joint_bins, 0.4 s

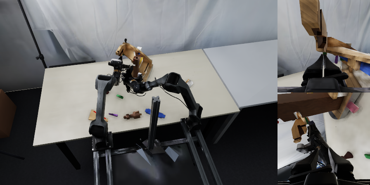R joints 57 121 -72 60 -37 65, 396 96 149, 88 36 -31, -37 10 -92, 30. L joints -20 136 -76 1 -63 0, 577 88 163, 93 -35 14, -35 -94 -3, 0. Camera -560 166 1146, 62 -12 -78, -18 -98 0

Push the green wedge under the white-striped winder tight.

128 128 128 128 128 128 79 128 134 114 127 136 128 0
